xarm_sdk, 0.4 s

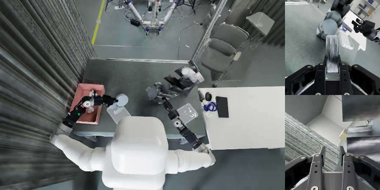R 427 -199 274, 87 48 11, 35 -43 -83, 31. L 408 161 280, 23 -88 -41, -77 -42 48, 23. Camera -15 -25 1223, 44 -1 -90, 1 -100 2
right.set_servo_cartesian([426.7, -199.3, 273.6, -82.2, -32.8, -65.7])
right.set_gripper_position(297)
left.set_servo_cartesian([408.0, 160.7, 280.1, 130.0, -50.9, -18.3])
left.set_gripper_position(218)

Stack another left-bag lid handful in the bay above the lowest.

right.set_servo_cartesian([402.4, -152.3, 310.4, -77.3, -29.8, -59.0])
right.set_gripper_position(382)
left.set_servo_cartesian([414.1, 106.8, 328.3, 107.1, -44.9, -4.7])
left.set_gripper_position(0)
